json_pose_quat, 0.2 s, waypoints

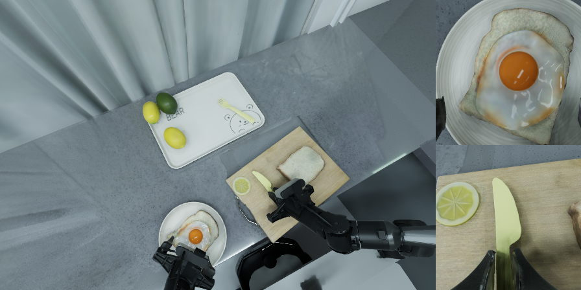R 279 -6 51, 66 19 -73, 16 -98 -11, 13. L 246 284 82, 44 -25 -86, -79 -57 -24, 99. Camera 251 194 763, 32 -15 -94, -44 -90 0
{"right": {"position": [0.279, -0.006, 0.051], "rotation": [0.080, -0.929, -0.053, -0.358], "gripper": 0.013}, "left": {"position": [0.246, 0.284, 0.082], "rotation": [0.006, 0.845, -0.466, 0.264], "gripper": 0.099}}

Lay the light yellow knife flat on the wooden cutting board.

{"right": {"position": [0.282, -0.015, 0.028], "rotation": [0.028, -0.931, -0.074, -0.357], "gripper": 0.007}, "left": {"position": [0.248, 0.269, 0.092], "rotation": [0.065, 0.818, -0.505, 0.267]}}
